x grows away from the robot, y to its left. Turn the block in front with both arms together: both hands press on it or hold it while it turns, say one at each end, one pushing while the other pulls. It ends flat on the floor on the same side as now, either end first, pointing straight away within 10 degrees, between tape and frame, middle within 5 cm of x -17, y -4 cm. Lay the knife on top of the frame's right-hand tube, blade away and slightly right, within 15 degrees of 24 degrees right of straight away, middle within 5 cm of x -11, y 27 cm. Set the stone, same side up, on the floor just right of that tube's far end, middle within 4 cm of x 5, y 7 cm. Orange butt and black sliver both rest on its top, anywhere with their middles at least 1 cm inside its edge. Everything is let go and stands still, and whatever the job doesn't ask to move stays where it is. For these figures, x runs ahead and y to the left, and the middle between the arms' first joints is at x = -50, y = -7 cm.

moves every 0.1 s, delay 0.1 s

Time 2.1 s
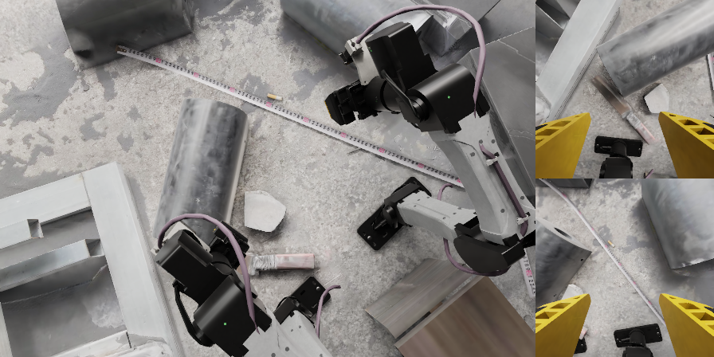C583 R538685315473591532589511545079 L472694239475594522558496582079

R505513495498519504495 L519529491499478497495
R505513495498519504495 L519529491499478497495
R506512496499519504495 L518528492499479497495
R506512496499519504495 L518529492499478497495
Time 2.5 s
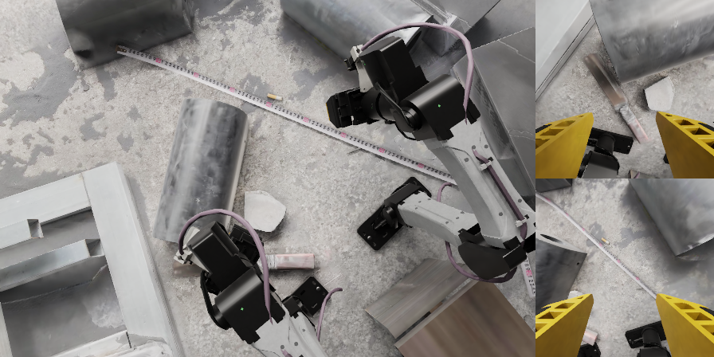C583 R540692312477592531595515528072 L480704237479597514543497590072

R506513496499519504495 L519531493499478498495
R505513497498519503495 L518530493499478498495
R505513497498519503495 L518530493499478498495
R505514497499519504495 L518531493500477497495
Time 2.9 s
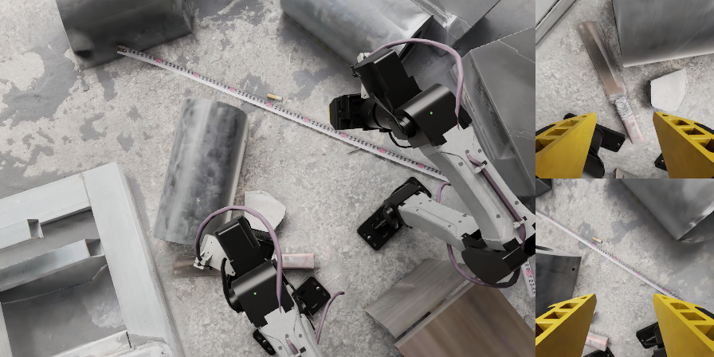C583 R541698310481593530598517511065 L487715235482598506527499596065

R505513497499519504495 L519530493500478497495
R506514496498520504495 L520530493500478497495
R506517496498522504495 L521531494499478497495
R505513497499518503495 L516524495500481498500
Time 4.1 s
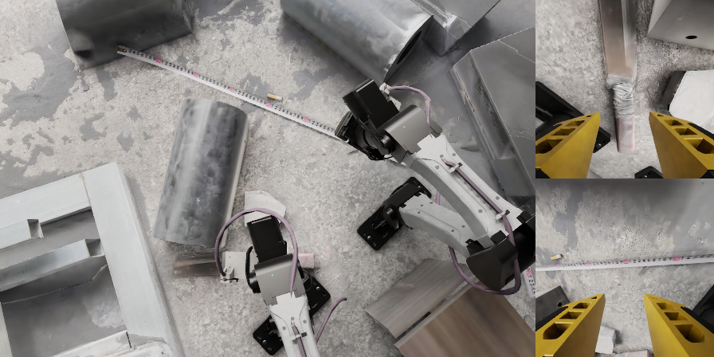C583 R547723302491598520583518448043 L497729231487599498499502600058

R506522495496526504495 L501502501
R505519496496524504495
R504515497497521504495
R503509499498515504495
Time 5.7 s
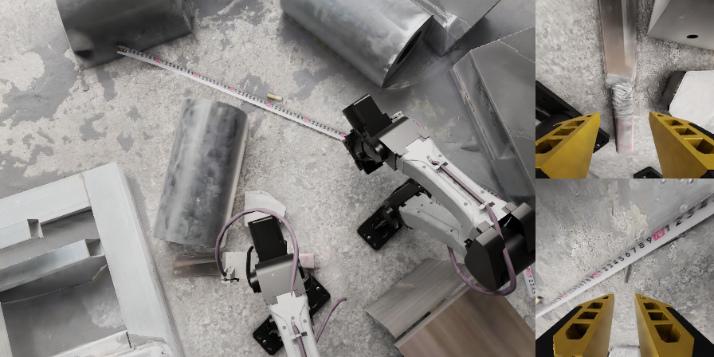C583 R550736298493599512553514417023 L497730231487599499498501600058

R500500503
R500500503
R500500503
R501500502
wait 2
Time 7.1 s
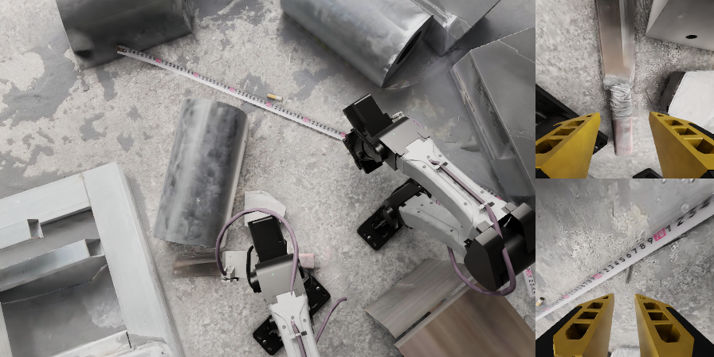C583 R550736298492599513552515416023 L497733232487599500498500600057

L500517496498500499506
L500516498500500500506
L500516498
L500513497
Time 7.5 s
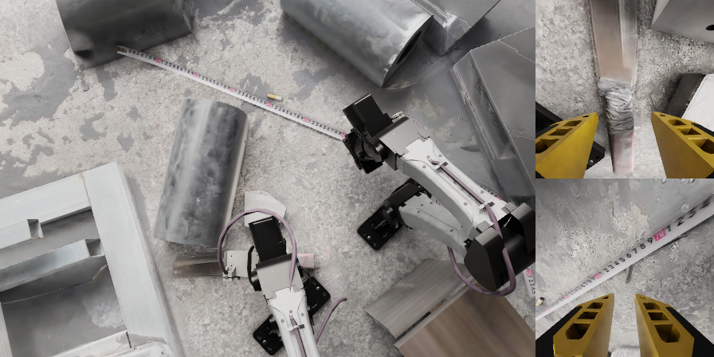C583 R550736298492599513552515416023 L497739232487599500498500600063

L499510498
L499509498
L499509498
L500506498
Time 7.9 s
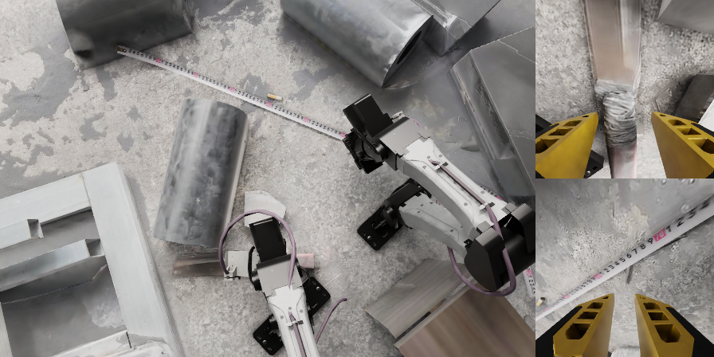C583 R550736298493599514552515416023 L497742232487599500498500600063

L500506498
L499507499
L499507499
L500505498
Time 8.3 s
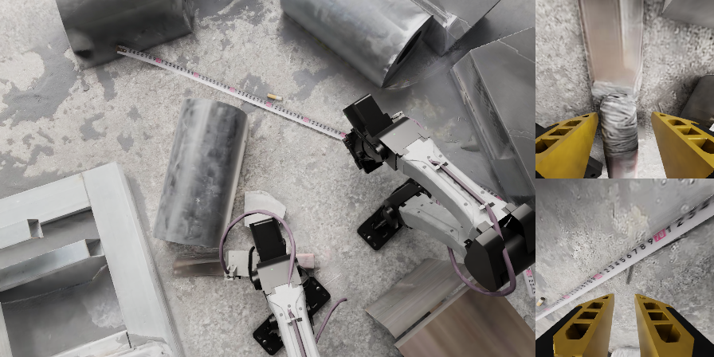C583 R550736298493599514552515416023 L497744231487599500498500600063

L500502499
hold
hold
hold
R499509500499506501500 L499500500499500500460
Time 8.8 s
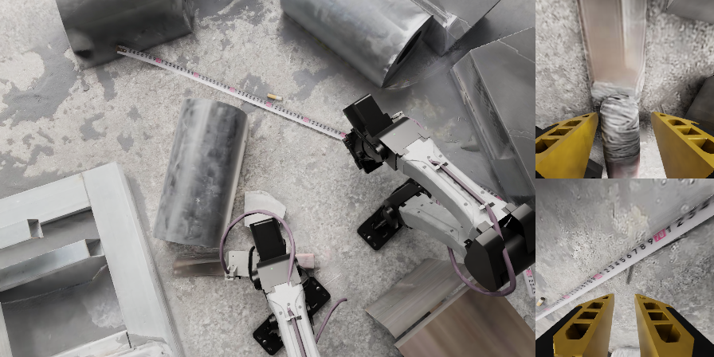C583 R550736298493599514552515416023 L497745231487599500498500600063

R498517500499513502500 L499500500499500500460
R499523498497517502500 L499500500500500500460
R500525496495519502500 L499499501500500500463
R501521496496514501500 L499499501500500500463
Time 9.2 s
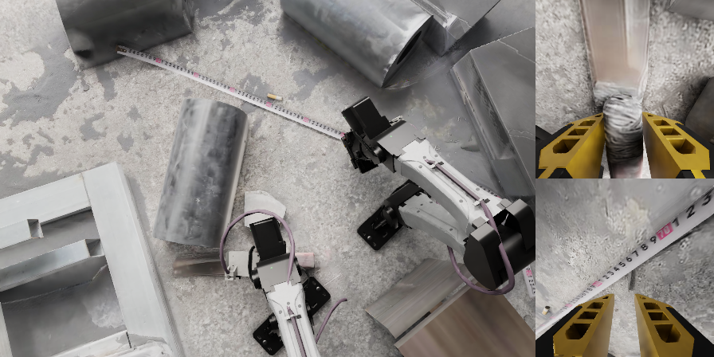C583 R550742300491598516539518410023 L497745231487599499499501600037

R501516495496508500500 L499499501500500500463
R500512496497504500500
R500512497
R500509497 L495489497
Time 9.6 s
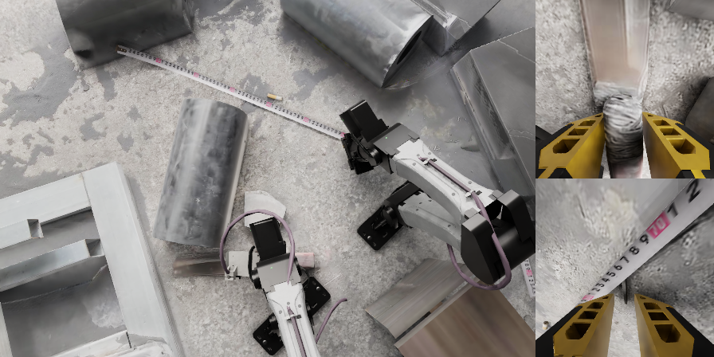C583 R550745299491598516532518407023 L497745231487599499499501600038

R500508496 L491478494501500500490
R501508495497500499495 L491463497504500502490
R501508494497500498495 L491452506508501505490
R502508494496499498495 L489445513512501508490
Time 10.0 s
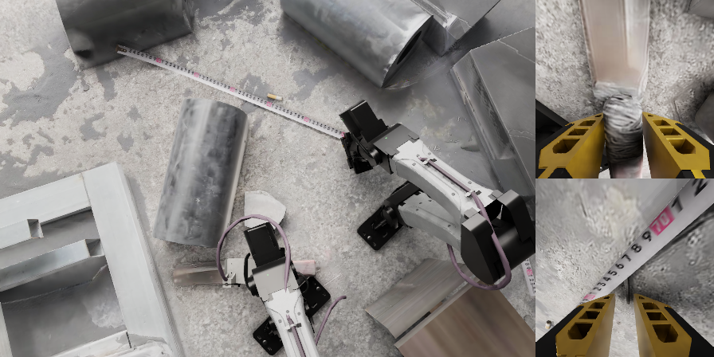C583 R549745300491598517531519407018 L498739227491600496498503600038

R502508494496499498495 L488457513510501508490
R502508494496499498495 L489458509509500508490
R502508494496499498495 L490454506507500508490
R502508494496499498495 L490446507509499509490
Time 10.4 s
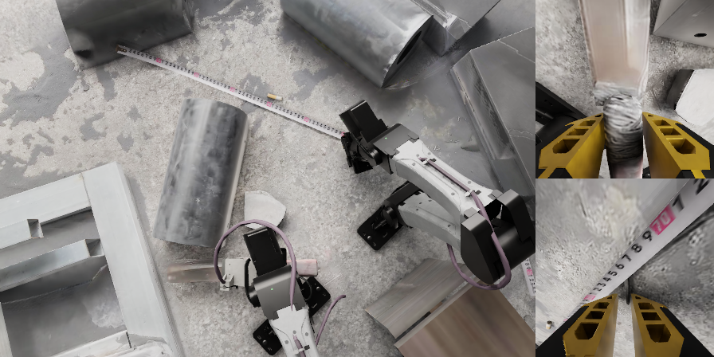C583 R549746300491598517531519407011 L497727228489599502500498600038

R502508494496499498495 L489455509509499509490
R502507494496499498495 L484456510508501509490
R502507494496499498495 L481454510506503509490
R502507494496499498500 L478448512506505509490
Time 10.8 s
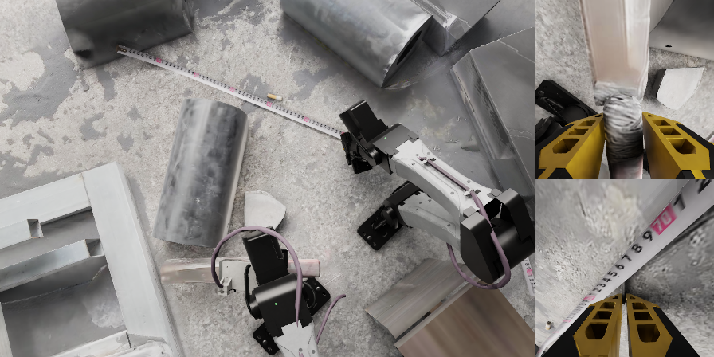C583 R549746300491598516531519407003 L496715230486599508500492600038

R502507494496499498500 L481458511506505508490
R502507494496499498500 L476466513503509507490
R502507494496499498508 L471470516501512506490
R502507494496499498500 L465466522501516506490
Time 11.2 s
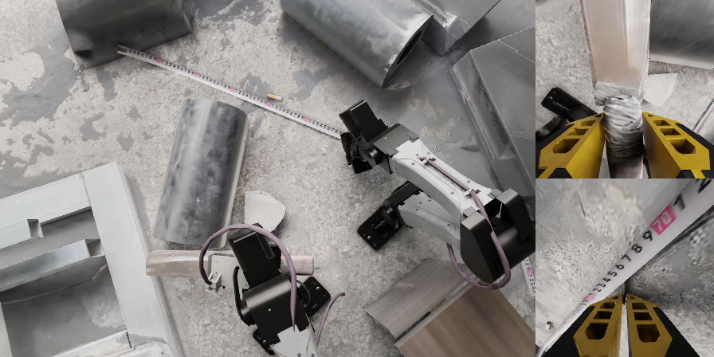C583 R549746300491598516531519407003 L490706234485598511506490599038

R500506490496499498500 L462471525500520505490
R499506486496499498500 L461476527500522505490
R498505484496499498500 L464481525500521505490
R497505480496499499500 L462483525500522505490
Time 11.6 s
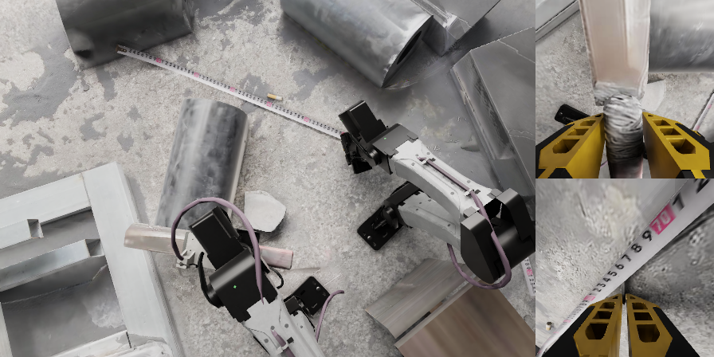C583 R549746300492598518531519407003 L479703242489599509522494597038

R495504478496499499500 L459483525500522505490
R496503479495499500500 L463484523501520506490
R497489483496499499500 L461484519501521506490
R497474487496498500500 L459483515501522506490
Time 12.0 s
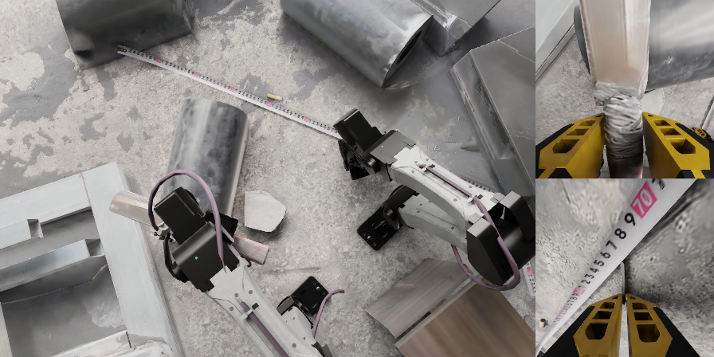C583 R549746295493599515531516406003 L469703248492599507541497591038

R492469495499497501500 L463482512502519506490
R476464499503492504500 L464484507502520506490
R470465491501486503500 L463483504502520506490
R471469488501486503500 L464483503502519506490
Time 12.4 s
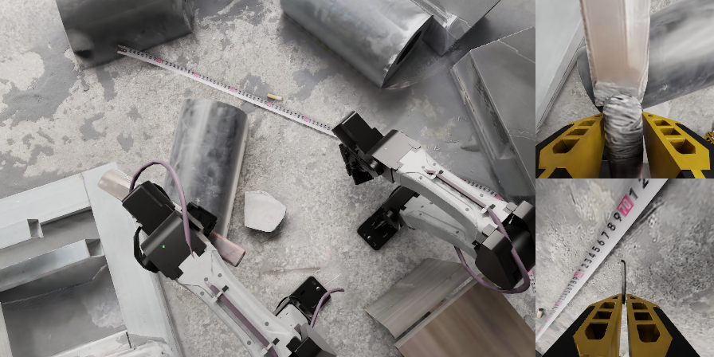C583 R546737291494599512539514409003 L458703250493600507556498583038

R468474488502485503500 L462483496502521506490
R466479483501482502500 L460483491502523506490
R472484486500485501500 L466483491502520506490
R473486486500486500500 L467483488503521506490
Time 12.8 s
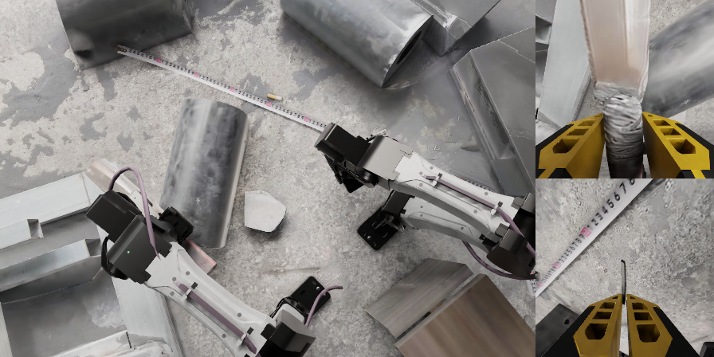C583 R537731286489599512554517418003 L446703247493600506570501572038

R472486484500484499500 L467483484503522506490
R472486484500485500500 L467482483504520506490
R472488484500484500500 L466484481504521506490
R472490482500483500500 L467485481505523506490
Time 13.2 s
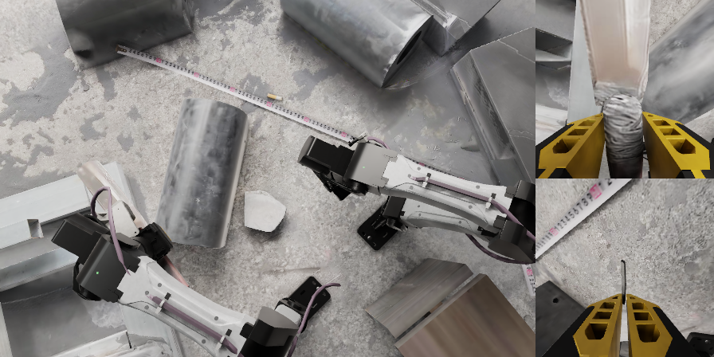C583 R530728281487599511566516427003 L437703240493600506581502559038

R473491483500483499500 L468486483505522506490
R472491482501482499500 L469492483505521505490
R469492481501481500500 L470498484505521505490
R470493482501482500500 L472501486506520504490
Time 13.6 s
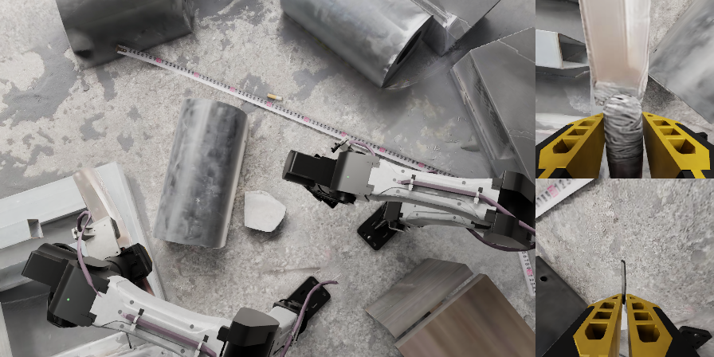C583 R522727276487599508578515439003 L427706231495600508590501543038

R468494481501480500500 L476510492506516504490
R465494479501478501500 L480516498506513504490
R469495482500481501500 L488514503506509503490
R468496481500480501500 L499523504505506499490
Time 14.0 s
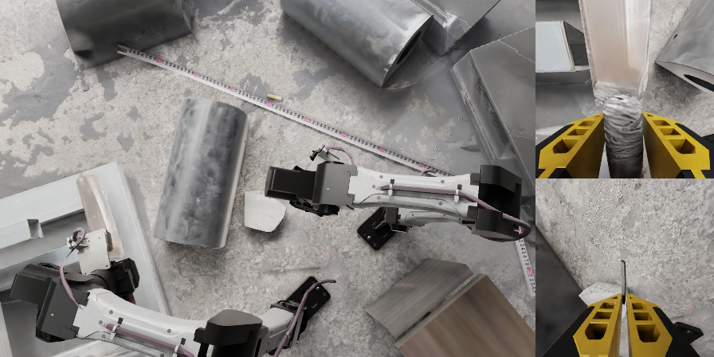C583 R514727270487599507588515454003 L421713227494599509595503531038

R465497477500477501500 L500529505505503498490
R469497479500480501500 L500522505505501499490
R471498478499480500500 L500517505505500498490
R471499478499481500500 L499510505505500500490
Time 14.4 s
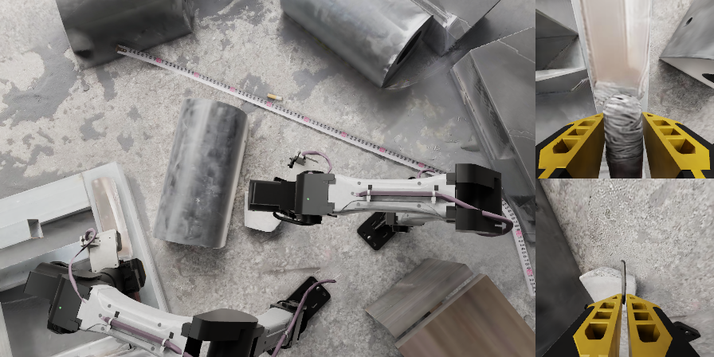C583 R506727266486599506594515470003 L422724227498600508596499529038

R470499477498480501500 L497508506506500501490
R478499481498484501500 L498504506506500500490
R481498483498486501500 L499502505505500500490
R481498483498487501500 L499502504504500500490
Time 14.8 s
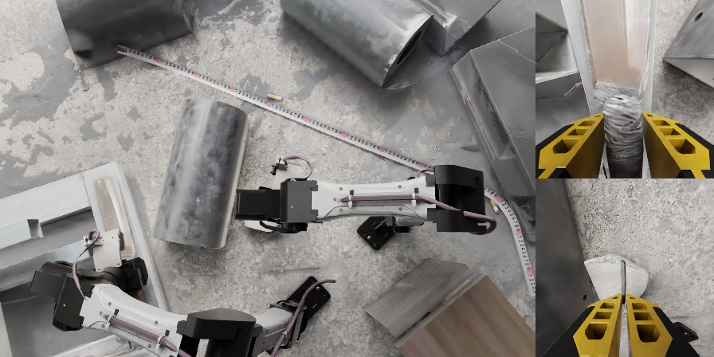C583 R500728263486599504597515483003 L421727227498600509596500528038

R480499483498488501500 L499502504504500500490
R482499484498489501500 L500502503503500500490
R484499484498490501500 L500502503503500500490
R485499484497490501500 L500502502
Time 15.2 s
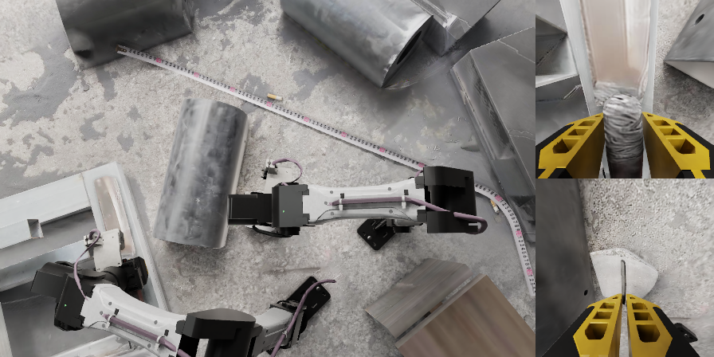C583 R497728261485599504598515490003 L421728228497599511596500528038

R484499484497490501500 L500502501
R485499485497490500500 L501502501
R487498486498492500500 L501502501
R490498488498494501500
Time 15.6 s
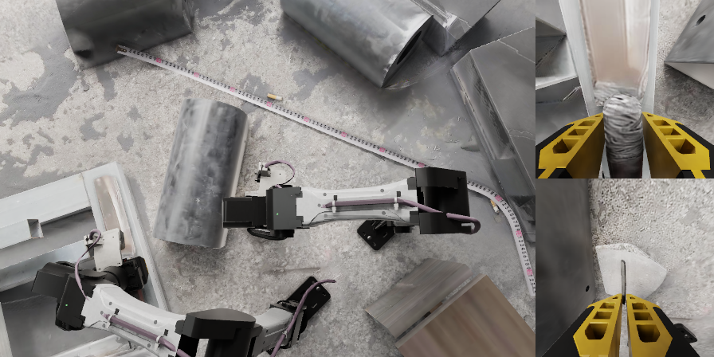C583 R495728259485599502599515495003 L421729228497599512596500528038

R492498489498495501500
R493498490498495500500
R493498490498495500500
R493498490498495500500
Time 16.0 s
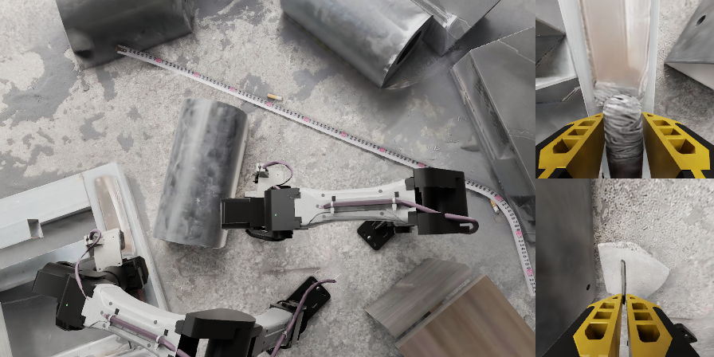C583 R494728259485599502599515496003 L421729228497599512596500528038

R493498490498496500500
R493499490498496500500
R496499491498497500500
R497499492498497500500
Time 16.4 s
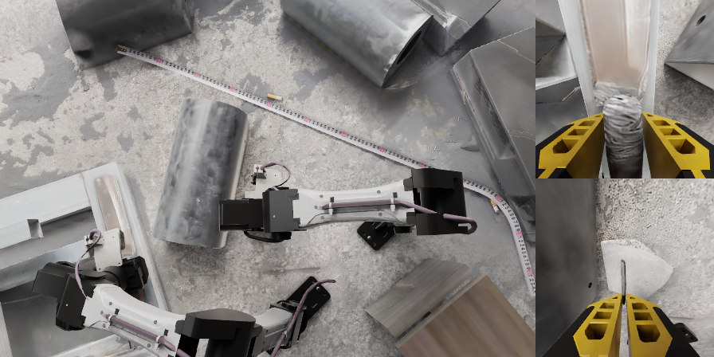C583 R493728258485599502599515497003 L421729228497599512596500528038

R497499493498497500500
R497499493498497500500
R497499493498497500500
R497499493498497500500
R497499494
R497499494
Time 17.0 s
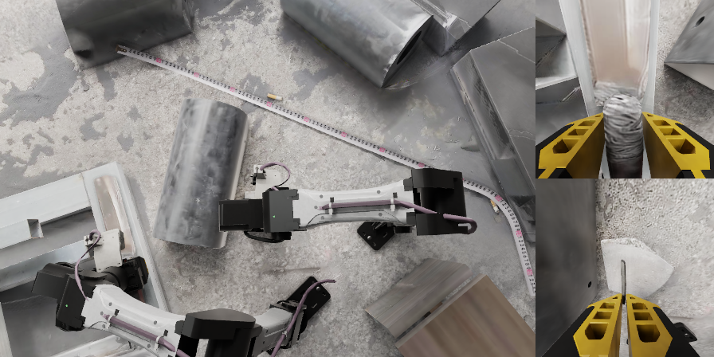C583 R493728258485599501599515498003 L421729228497599512596499529038

R497499494
R497499494
R497499494
R497499495
R498500496
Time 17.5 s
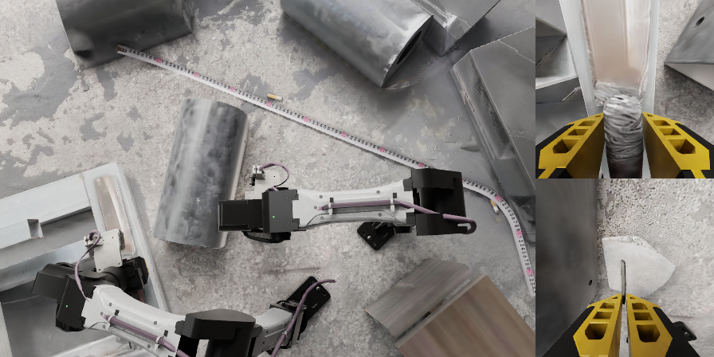C583 R493728257484599500599516499003 L421729228497599513596499529038

R499500497
R500500498
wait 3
R500510499
R500520499
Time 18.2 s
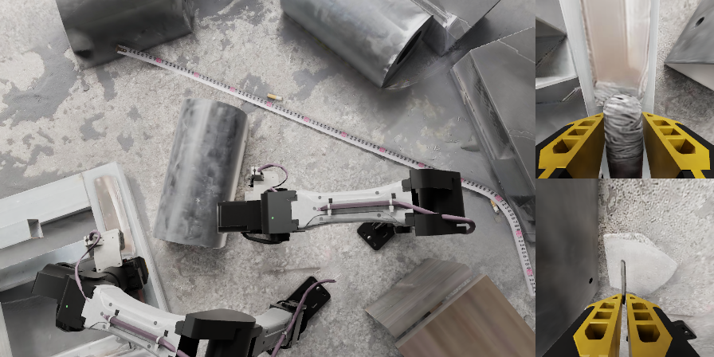C583 R492728256484599499599516500003 L421729228497599513596499529038

R501524500
R509526500500500496500
R510522500500500496500
R508519500
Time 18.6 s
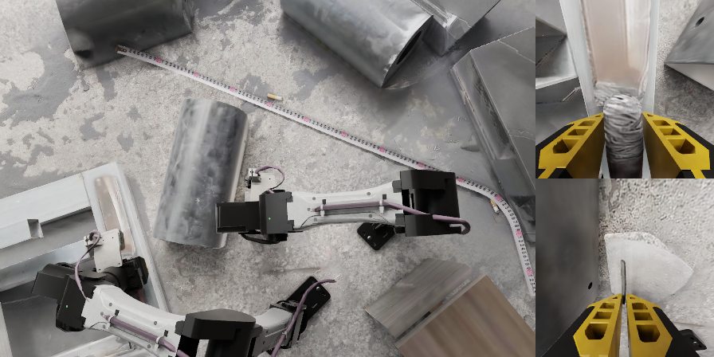C583 R491733256483598499598517500003 L421729228497599513596499529038

R508515500
R508512500
R508509500500500498516 L500500500500500500524
R508509500500500498516 L500500500500500500524
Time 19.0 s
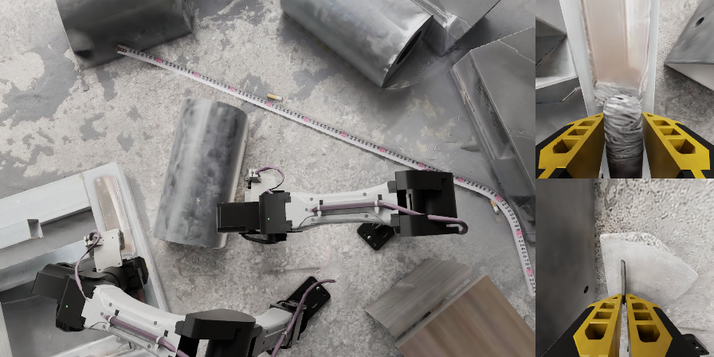C583 R491735256483599499599517500009 L421729228497599513596499529039

R507507500500500498509 L500500500500500500521
R504505500 L495498498
R504504500 L495498498
R504504500 L495498498
R504504500 L495498498
R504504500 L495498498
R505487502 L495484498
R505470503501499499500 L495469498
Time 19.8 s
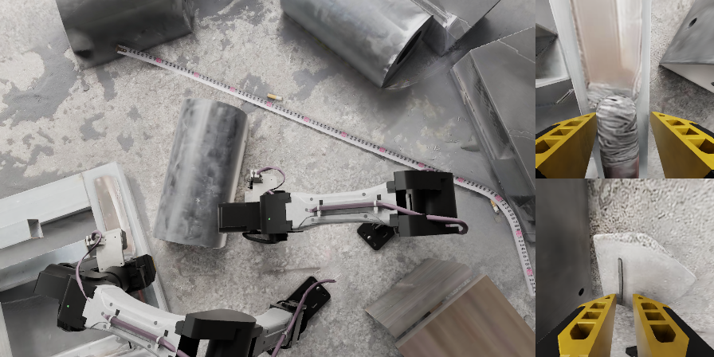C583 R492736256485599499599515500018 L422729228499599514596497528060

R508457517501492500500 L493449499499499503500
R502447530501486505500 L488436501499499506500
R504454538501482506500 L491437502500498508500
R505465539501480506500 L495443504501497509500
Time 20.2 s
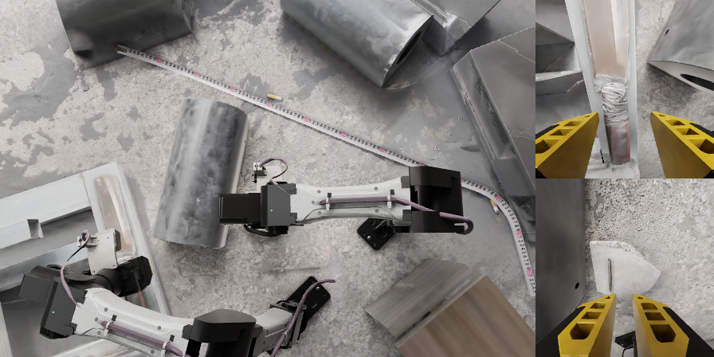C583 R497726263491600498599509509018 L423714228501599514596495528060

R507475533501480504500 L500451504500496508500
R509477532502479504505 L510454507501492509500
R509475534502478504505 L520455511502490511500
R507475532502480505500 L526459512501489510500
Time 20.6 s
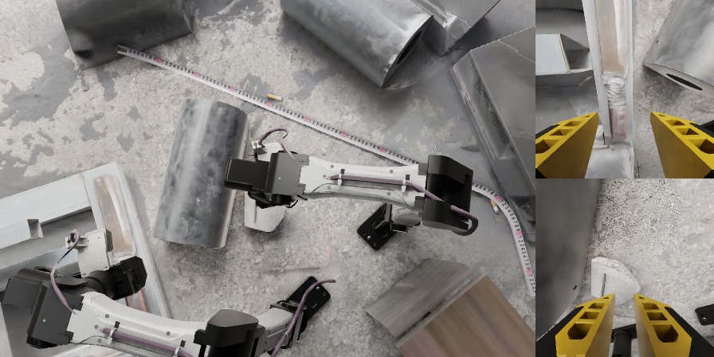C583 R502723273494600496596507527022 L426704230497599515595498532060

R506476536502479505500 L531476512500488505500
R508477539502477504500 L532494510498486500500
R506480532502481504500 L525501506497488498500
R504484534503479504500 L511496502498491501500
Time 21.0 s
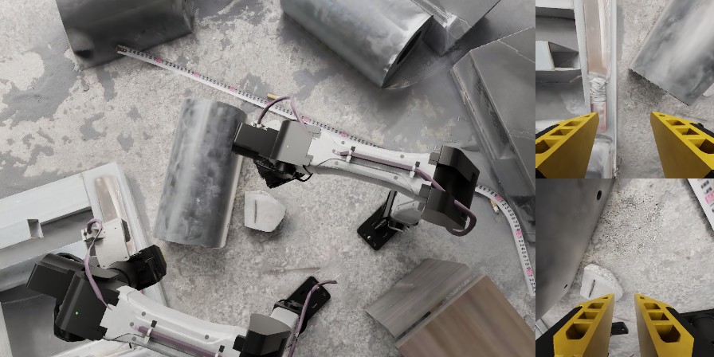C583 R505719284494600496589508544022 L437701234498599515592495540060

R504487538503478502500 L501490499499493505500
R503489533502482501500 L499488498499496506500
R501493535502480500500 L498488498499497506500
R501495539502478500500 L498489499499498506500
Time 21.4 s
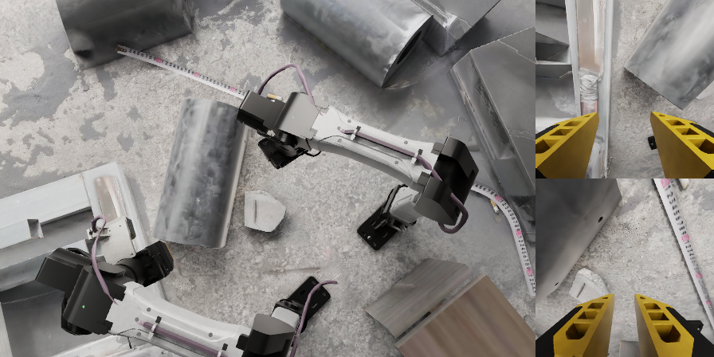C583 R507717293495600495580507560022 L438702234499599515590495544060

R501495535502483501500 L498489499499498506500
R500496536503481500500 L498489499499498506500
R498497539503479500500 L498489499499498506500
R498497535503483500500 L498489499499498506500
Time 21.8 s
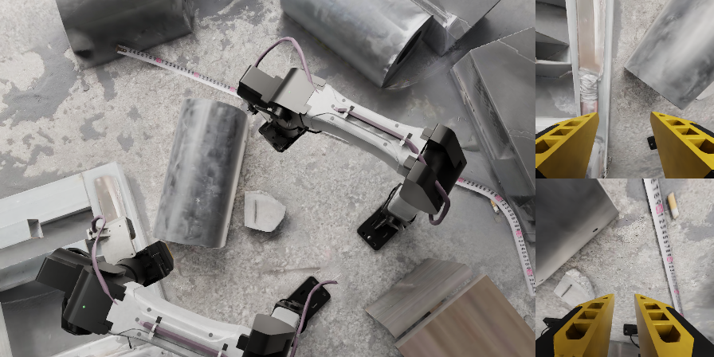C583 R506718304496600495567506574022 L438702234498599515590495544060

R498500537503482499500 L498489499499498506500
R496500541503480499500 L498489499499499506500
R497501538503483499500 L498489499499499506500
R499502540504482499500 L498488499499499506500
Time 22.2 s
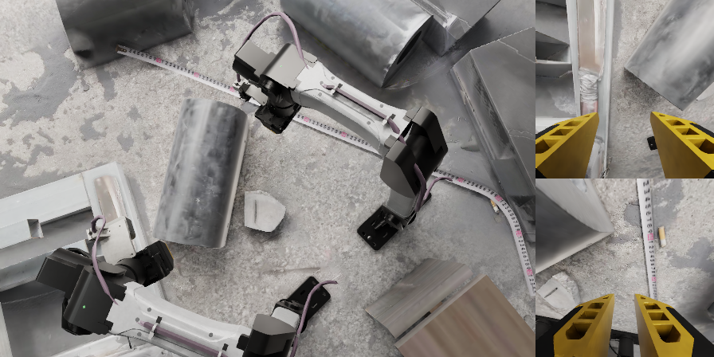C583 R503720315497600495553506585022 L438702234498599515589495544060

R498502542504480498500 L498488499499499506500
R498500538504484499500 L498488499499499506500
R500510536503484498500 L498488499499499506500
R501514532503486498500 L498488498499499506500
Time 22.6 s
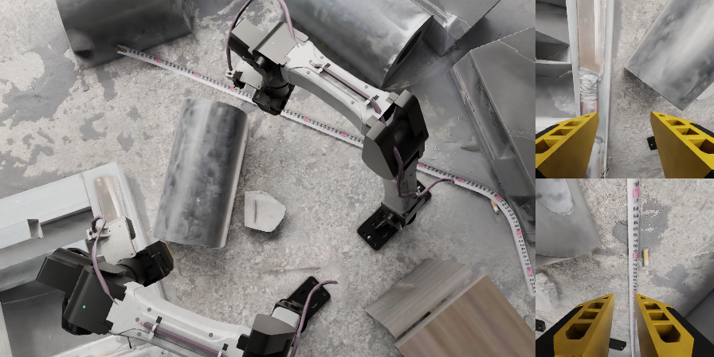C583 R501722325499600496538504593022 L438702234498599514589495544060

R501517532503487498500 L498490499499499505500
R501512527503490499500 L498493499499499503500
R501510521503494500500 L497496500
R501509515503497501500 L497496501
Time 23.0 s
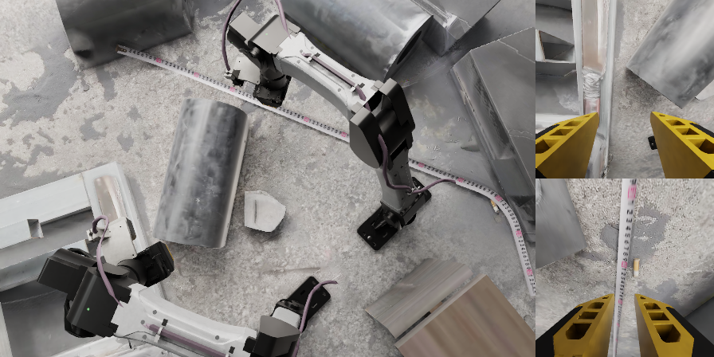C583 R501729330502600496526504596022 L438700234495599514589498545060

R502509512503499501500 L497496501
R506512508 L497496501
R509513505 L497496501
R509512506 L497496501
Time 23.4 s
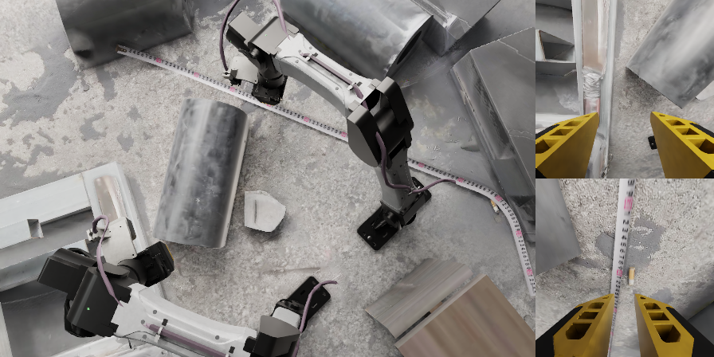C583 R500732332500600498524502597022 L438700234495599513589498545061

R508512506 L497496501
R508512506 L497496500
R508512505499502498500 L498497500
R508509505500502498500
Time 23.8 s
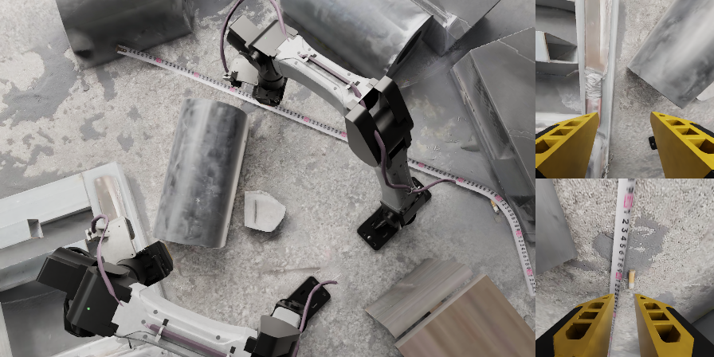C583 R500734332500600498524502597022 L438699234494599513589499545061

R508507506
R508505506
R508504506
R508504506
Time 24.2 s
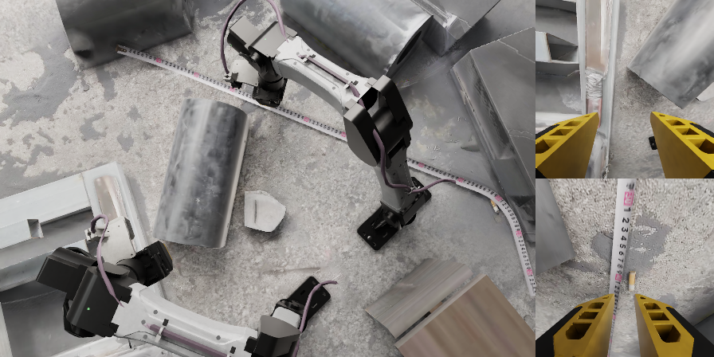C583 R499735332500600498524502597022 L437699234494599513589500545061

R508504506
R508503506
R508503506
R507503505
R506503503
R505503503
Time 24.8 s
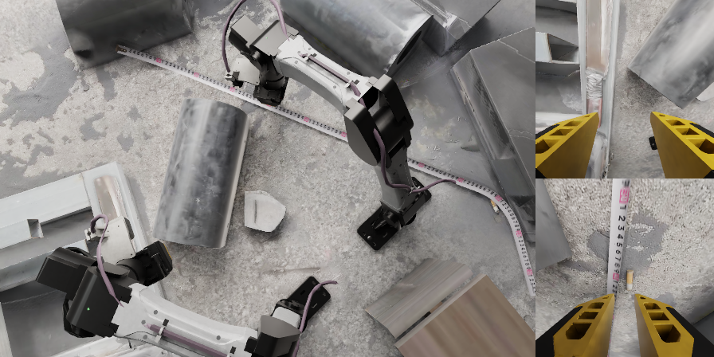C583 R500735333500600498524502597022 L437699234494599513589500545061

R505503503
R505502503
R505502503
R505503503
R505502503
R504502503
R504502503
R504502504
R504502503
R505510505500499499510
R506518507500497499510
R507518506499497498505
R508518504499498498500
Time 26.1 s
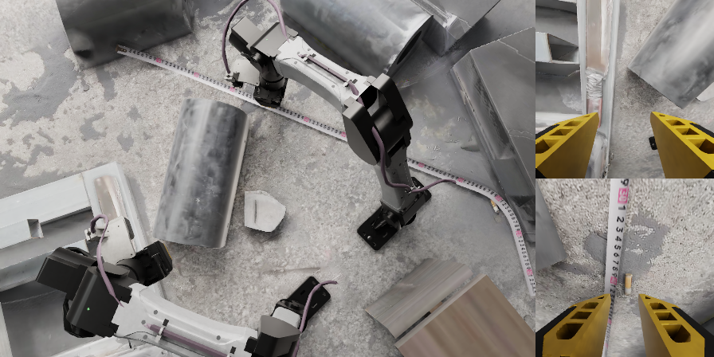C583 R501739334500600498522502598032 L437699234494599513589500545061

R506515503
R506514503
R506511502
R506511503
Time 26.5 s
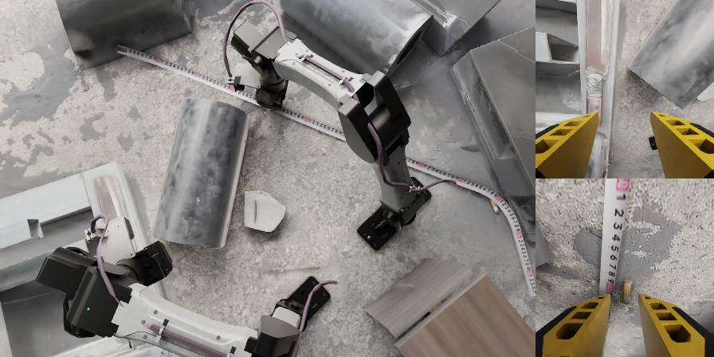C583 R501743334500600499520501598032 L437699234494599513589500545061

R505511503
R505509503
R506509502
R506511502
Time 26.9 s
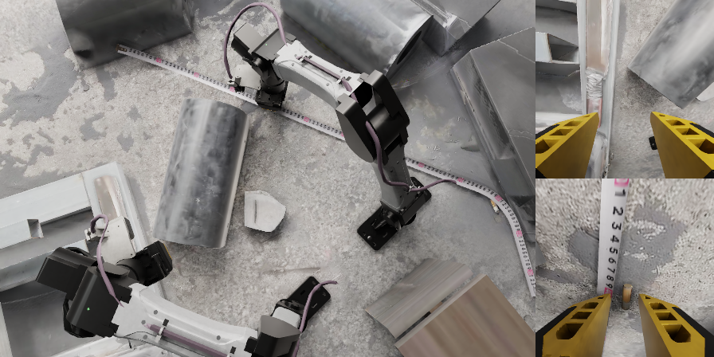C583 R501744334500600499520501598032 L437699234494599513589500545061

R506511502
R506511502
R506511502
R506511502
R506511502
R506511502
R506511502
R506511502
R506511502
R506511502
R506511502
R506511502
R506511502
R506511502
R506505502
R506499503
R506500503499501498495
R506500503499501498495
R505503505500501498495
